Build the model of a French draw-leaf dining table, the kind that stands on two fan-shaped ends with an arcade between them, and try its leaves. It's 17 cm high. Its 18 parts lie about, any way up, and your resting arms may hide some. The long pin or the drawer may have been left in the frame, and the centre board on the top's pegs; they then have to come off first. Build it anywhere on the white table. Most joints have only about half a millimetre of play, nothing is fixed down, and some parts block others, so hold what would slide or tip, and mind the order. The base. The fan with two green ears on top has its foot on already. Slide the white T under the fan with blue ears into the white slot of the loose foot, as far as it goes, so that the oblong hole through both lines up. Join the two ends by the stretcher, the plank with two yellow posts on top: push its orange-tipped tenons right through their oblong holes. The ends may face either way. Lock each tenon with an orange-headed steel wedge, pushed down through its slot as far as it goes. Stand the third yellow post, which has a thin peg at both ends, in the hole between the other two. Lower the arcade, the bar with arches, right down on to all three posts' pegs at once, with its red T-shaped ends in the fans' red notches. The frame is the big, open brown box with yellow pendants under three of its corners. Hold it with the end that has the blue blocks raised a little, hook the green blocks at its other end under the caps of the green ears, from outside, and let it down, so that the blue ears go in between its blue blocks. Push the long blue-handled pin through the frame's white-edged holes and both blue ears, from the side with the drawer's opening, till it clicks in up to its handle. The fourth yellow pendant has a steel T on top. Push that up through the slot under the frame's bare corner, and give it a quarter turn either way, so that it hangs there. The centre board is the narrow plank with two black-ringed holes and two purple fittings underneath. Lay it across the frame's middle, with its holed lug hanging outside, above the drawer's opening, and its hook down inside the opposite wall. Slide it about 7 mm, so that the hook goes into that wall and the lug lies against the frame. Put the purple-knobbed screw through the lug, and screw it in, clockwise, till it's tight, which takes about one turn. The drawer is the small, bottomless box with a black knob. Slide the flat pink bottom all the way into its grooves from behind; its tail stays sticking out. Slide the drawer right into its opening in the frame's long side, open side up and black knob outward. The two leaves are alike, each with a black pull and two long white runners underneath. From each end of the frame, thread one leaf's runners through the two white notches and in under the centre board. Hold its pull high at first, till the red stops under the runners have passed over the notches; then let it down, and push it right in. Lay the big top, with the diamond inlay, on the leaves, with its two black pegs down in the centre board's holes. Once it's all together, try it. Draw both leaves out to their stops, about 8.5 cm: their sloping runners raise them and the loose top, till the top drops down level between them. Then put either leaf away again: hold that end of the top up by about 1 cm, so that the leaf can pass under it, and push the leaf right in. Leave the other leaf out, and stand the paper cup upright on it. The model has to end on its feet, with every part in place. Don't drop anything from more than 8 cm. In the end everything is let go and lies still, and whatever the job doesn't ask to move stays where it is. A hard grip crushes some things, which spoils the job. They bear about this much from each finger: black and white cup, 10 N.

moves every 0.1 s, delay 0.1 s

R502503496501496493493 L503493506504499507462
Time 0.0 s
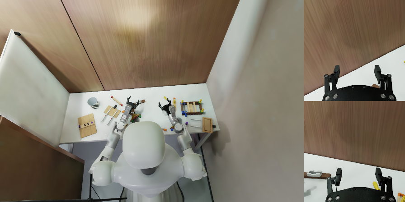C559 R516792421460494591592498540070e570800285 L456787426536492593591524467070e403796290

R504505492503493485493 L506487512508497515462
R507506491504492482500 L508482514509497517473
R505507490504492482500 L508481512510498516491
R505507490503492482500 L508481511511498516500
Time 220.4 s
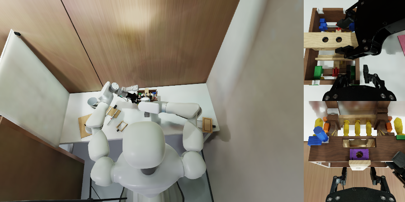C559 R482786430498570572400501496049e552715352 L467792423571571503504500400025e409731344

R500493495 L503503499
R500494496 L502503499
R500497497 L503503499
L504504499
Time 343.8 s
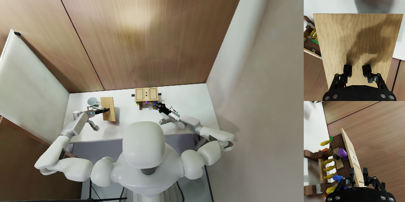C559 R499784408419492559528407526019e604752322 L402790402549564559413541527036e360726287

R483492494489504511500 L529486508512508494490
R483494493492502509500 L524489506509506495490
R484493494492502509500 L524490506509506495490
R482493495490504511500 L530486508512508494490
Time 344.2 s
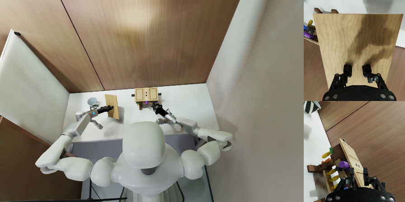C559 R493782405423491563540416536019e603754322 L412785405558551563419542541036e361726288

R483493494492502509500 L525490506509506495490
R484494494492502509500 L523490506509506495490e502506510
R483492495490504511500 L528486508512507494490
R483493493492502509500 L523490507509506495490
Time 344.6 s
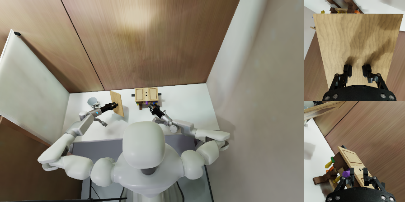C559 R487780403428490569553428545019e601757324 L422779409568536564427540555036e362727293

R484493494492502508500e493513501 L524491506509506495490
R483493495489503510500e490516502 L528486509512507494490
R484493494492502510500 L524490506509506495490
R484493494492503509500 L523490507509506495490
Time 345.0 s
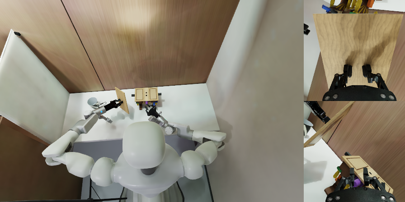C559 R481777401432490573563442551019e598762325 L433774412576521562435535567036e364729299

R482494494489504511500 L528486508512507493490
R483492493492502509500 L524489506509506495490
R483493495491502510500 L520492506508505496490
R481492496488504512500 L521488507510505495490
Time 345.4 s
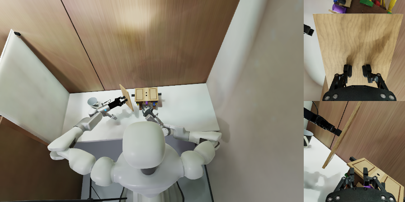C559 R475775398437492577572458555019e593766326 L442769415582507557443529577036e367730307

R485494496493502508500 L516494504506504496490
R485493498493502508500 L505499501
R485494501491503510500
R483492498492502509500
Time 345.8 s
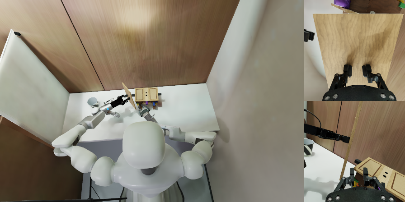C559 R469772397442495581579475556019e586771328 L447767417584500554448526581036e369732311

R488495500493502507500
R489495501494502507500
R491496501495502505500
R493498501497501503500
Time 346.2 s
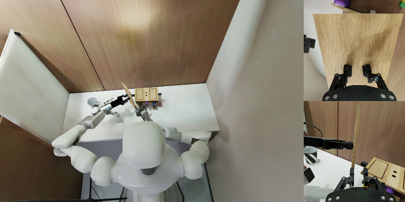C559 R464770397445497583583489555019e580775330 L447767417584500554448525581036e369732311

R494498501497501504500
R494498502496501504500
R492497501496501504500
R493497501496501504500
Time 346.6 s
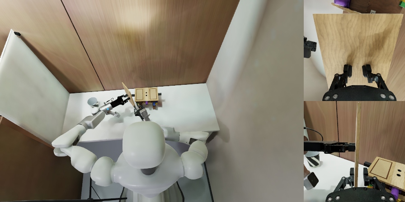C559 R462769397446498584584496554019e577776330 L447767417584500554448525581036e369732311

R496499500498500502500
hold
hold
hold
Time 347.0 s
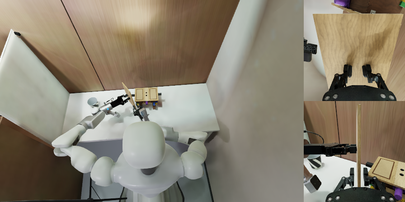C559 R461769397446499584584499554019e575777331 L447767417584500554448525581036e369732311

R497500507
R494500512
R493497513
R495497510
R495497507
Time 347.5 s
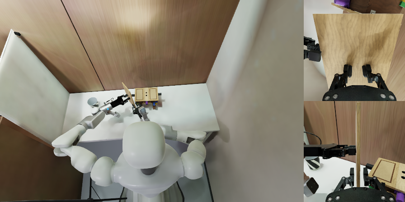C559 R459769401447500585585499553019e573777332 L447767417584500554448525581036e369732311

R495498506
R495498507
R496498507
R496498505
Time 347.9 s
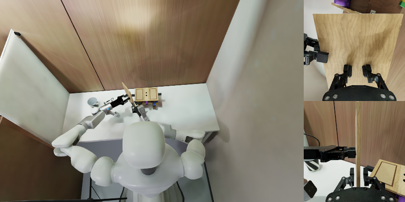C559 R457769404447500585585499553019e571777333 L447767417584500554448525581036e369732311

R497498503
R498498502500500500481
R499498501500500500481
R499498500500500500491
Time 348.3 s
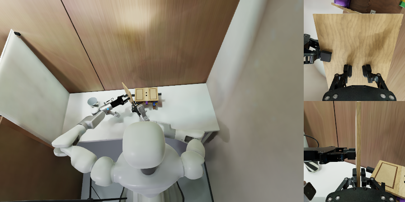C559 R456769405447500585585499553008e570777334 L447767417584500554448525581036e369732311

R500498501500500500494
R500498501500500500494
R500499501500500501494
R500499501
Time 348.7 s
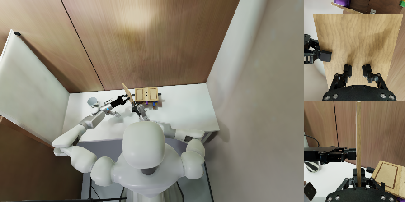C559 R456769405446500584584499554007e570777334 L447766417584500554448525581036e369732311

hold
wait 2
L501501500500500501516
L501501500500500501516
L501501500500500500514
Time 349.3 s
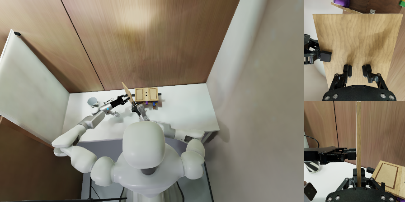C559 R456769405447499584584500553007e570777334 L447767417584500554447525581042e369732311

hold
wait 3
L499500499
L496499498
L490500494
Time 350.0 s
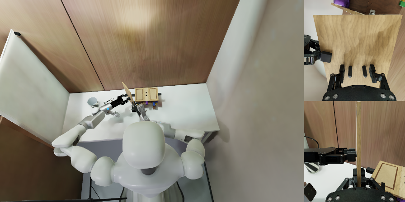C559 R456769405447499585585500553007e570777334 L447767417584500554448525581051e369732311

L485500492
L485500492
L491499496
L493499497
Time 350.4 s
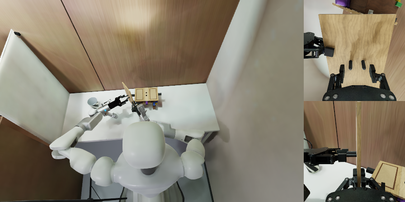C559 R456769405446499584584500554007e570777334 L443767414584500554448525581051e367732308

L493499496
L492499496
L493499496
L493499496
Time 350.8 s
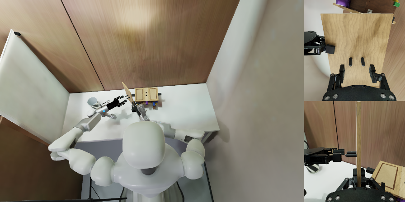C559 R456769405446499584584500554007e570777334 L440767412584500554448525581051e366732306

L492500496
L494500497
L497500499
hold
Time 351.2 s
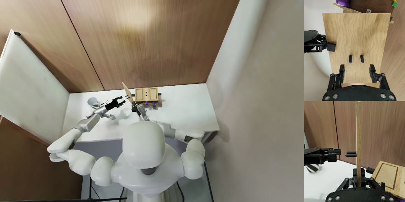C559 R456769405446499584584500554007e570776334 L438767411584500554447525581051e366732304

hold
hold
R504486502502501494494 L499503501496499497479
R508471504505502489494 L499507503491498493479
R510462507506502489494 L500510503489498492486
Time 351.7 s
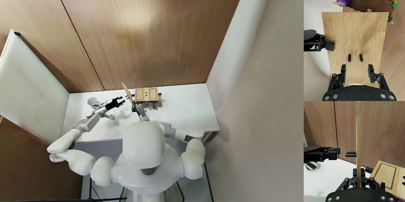C559 R457766405447501585585493553007e570775335 L437767411583499555448530580039e366732304

R512464507506502487494 L501511504488498491500
R513464508507502485494 L501512504487498490500
R510472506506502491494 L501510503491499494500
R510481507506502490494 L501510504490498493500
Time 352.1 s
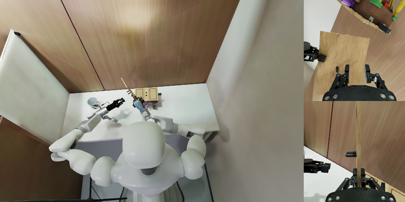C559 R461753408450503586583473549007e572766340 L437771413581497558451550572031e366734306

R513488508506502484494 L501512505487497489500
R516490509508503482494 L501516505485497488500
R515496508508503482494e508487503 L501516505485497489500
R514501508508502482494e508488502 L501515505485497489500
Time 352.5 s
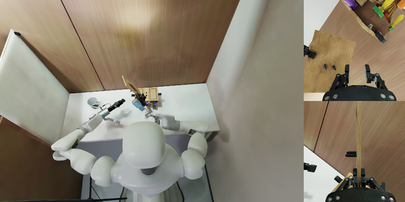C559 R466749411454505589576450542007e575759343 L437776415578495562458569558031e367737307

R515501509508503482494 L501515505484497488500
R516502509508503482494 L501515506484497488500
R515501509508503482494 L501515506485497489500
R516502510507503482494 L501515505485496489500
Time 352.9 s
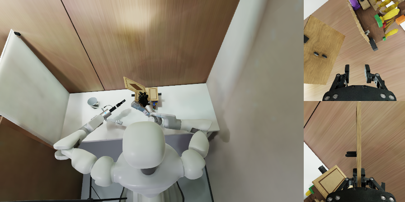C559 R472750414458505591561428532007e578753344 L437781417575495566470587539031e368739309

R515501509507503482494 L501515505485496489500
R517502510508504482494 L502515504485497488500
R516502510508503482494 L502515505485498488500
R516511510508503481494 L502515506485498489500
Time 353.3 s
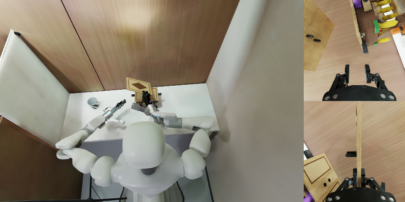C559 R477752418463505593541411521007e580746345 L437787419570497571486597518031e370742310

R517518510508503481494 L503514508485497490500
R515529508506503483494 L508510510491498493500e506510505
R515531508506503486494 L513505512496499497500e508511508
R511528506505502488494 L512504511497499498500
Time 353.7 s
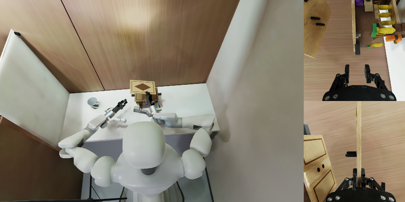C559 R483761421467502594518402509007e580742346 L439791423568500573498600502031e372745313

R508525505504502491494 L511501511
R506521504503502493494 L510502511
R506519503502502494494e495499503 L510501511
R505514503502501495494e495497503 L507501509
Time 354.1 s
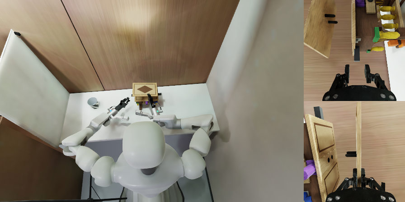C559 R486771423470501595506400503007e579743346 L444792427568500574500600500031e374747316

R504510504502501496494 L506501507
R504507503502501497494 L504501505
R502506502 L503501504
R502505502 L501501502
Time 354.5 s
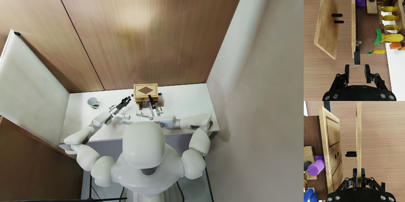C559 R487775423470500596502400501007e578743347 L446792430568500574500600500031e376747318

R501505501501500499494
R502507501
R502507501500501499494
R501504501e496497503
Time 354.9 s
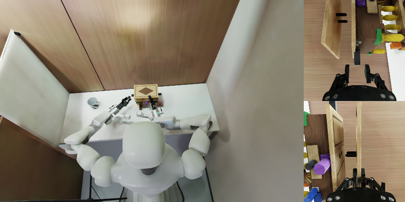C559 R487778424470500595501400500007e577744347 L446792430568500574500600500031e377747319

Re497495503
R501498502
R502498502
R502498502
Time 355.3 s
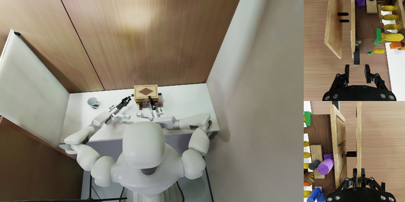C559 R487779423471500596500400501007e576743347 L446792430567500574500600500031e377747319

R502498502
R501499502
hold
hold
hold
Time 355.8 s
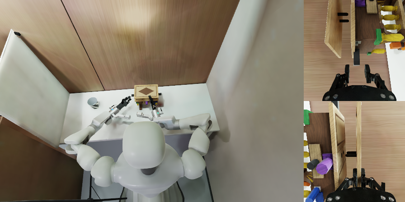C559 R488779424471500596500400500007e576743348 L446792430567500574500600500031e377747319

hold
R500502500501499499494
R501504500
R501505500
R500506500
R500508499
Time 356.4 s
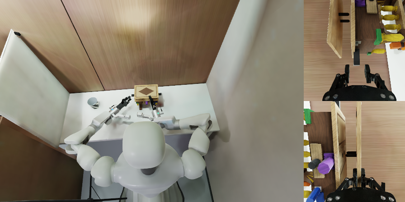C559 R488779424471499596499400499007e576743348 L446792430567500574500600500031e377747319

R499508499
R499508499
R499508499
R500506499
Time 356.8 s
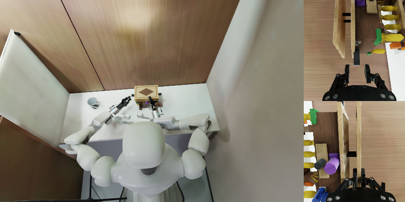C559 R488782424470499596500400499007e575745348 L446792430567500574500600500031e377747319

R500504500e498497502
R500504500e498496502
hold
hold
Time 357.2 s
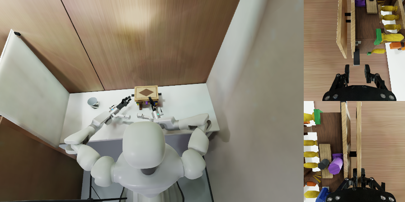C559 R488783424470500596499400499007e575744348 L446792430567500574500600500031e377747319

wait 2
R500501500499500500494
R500502500497500500494
R500502500496500500494
R501501500496500500494
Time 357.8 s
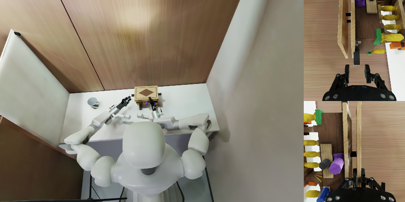C559 R488784424470502595499400502007e575744348 L446792430567500574500600500031e377747319

R501501500498500501514
R500500500499500501507
hold
R501502500
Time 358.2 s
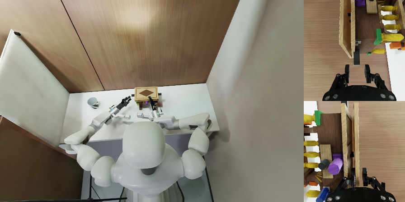C559 R487783424470504595500400504014e575743348 L446792430567500574500600500031e377747319

R501502500
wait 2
R501501497
R502500494
R502500492
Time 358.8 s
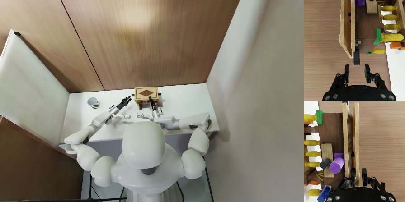C559 R488784423470505595500400505013e576743348 L446792430567500574500600500031e377747319

R502500492
R502500492e501495500
R503499492e501494501
R501498492
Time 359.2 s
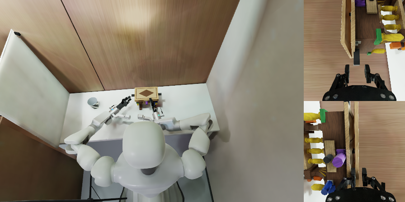C559 R489784420471505595500400505013e577742347 L446792430567500574500600500031e377747319

R501499492
R502500493
R502501493
R503501493
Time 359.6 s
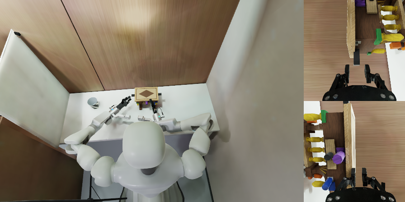C559 R490783417470504595500400505013e578742347 L446792430567500574500600500031e377747319

R502501495
R501501498e497495502
Re496495503
R498499500
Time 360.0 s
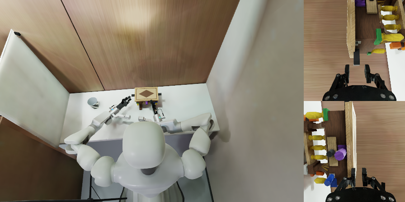C559 R491784416471505595500400505013e578741347 L446792430567500574500600500031e377747319

hold
hold
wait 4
R514501494501500500516
R528502489501501501516
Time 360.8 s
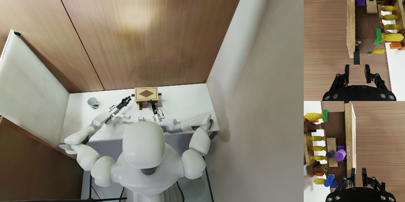C559 R491783415470504595500400504016e579741347 L446792430567500574500600500031e377747319

R536503487500501501511
R523501491
R524503501501501501500
R529505509
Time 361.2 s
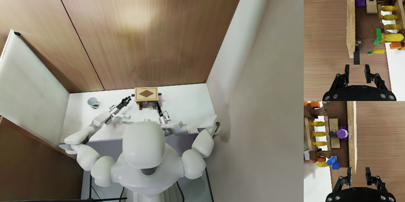C559 R502784412470503595502400504029e587739342 L446792430567500574500600500031e377747319

R537508512502502500500
R524504508
R516507514501500499500
R513507521e503505497
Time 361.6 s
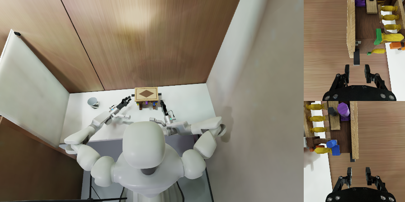C559 R512787416471501596503400502029e592738339 L446792430567500574500600500031e377747319

R515508522501500498500e503507497
R511507515
R503505512501501499500
R497504512
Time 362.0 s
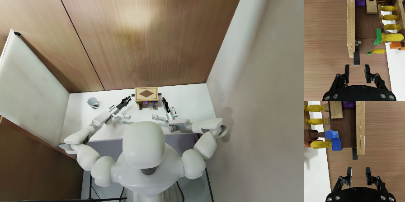C559 R516790424471500596501400500029e593739338 L446792430567500574500600500031e377747319

R495503510
R497503508499500499500
R497503507
R497501507
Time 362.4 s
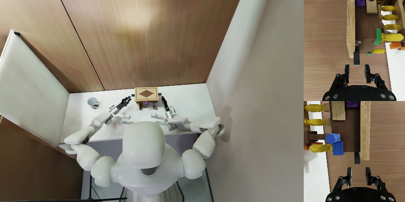C559 R514791428471500596500400500029e590740340 L446792430567500574500600500031e377747319

R497501507
R497501507
R498502505
R499502502e501505499
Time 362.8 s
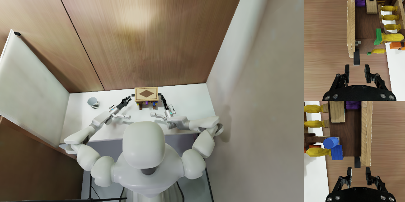C559 R513791430470500596500400500029e588741341 L446792430567500574500600500031e377747319

Re502505498
R502501500
R502501500
hold
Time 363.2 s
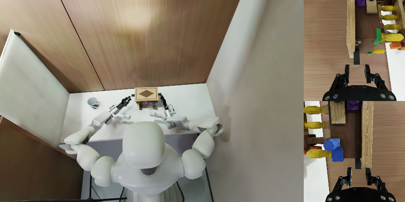C559 R513791431470500596500400500029e588742341 L446792430567500574500600500031e377748319

hold
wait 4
R497500508 L506500506
R495500514 L510500511
R494498515 L510499511
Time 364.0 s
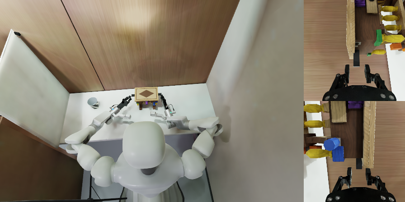C559 R513791433471500596500400500029e588742341 L448792431567500574500600500031e378748320

R496499512501499500500 L507500509
R498499506 L504500505
R498500505 L503500504
R497501506 L503500505
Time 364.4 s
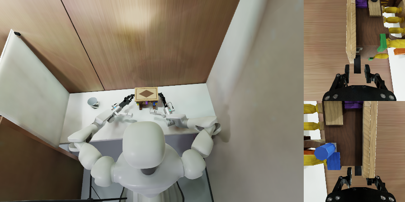C559 R511791437470499595500400499029e585742343 L451792434568500574500600500031e380749323

R497501507 L504500506
R497500507 L504500506
R497500505 L503500505
R498500504 L502500504
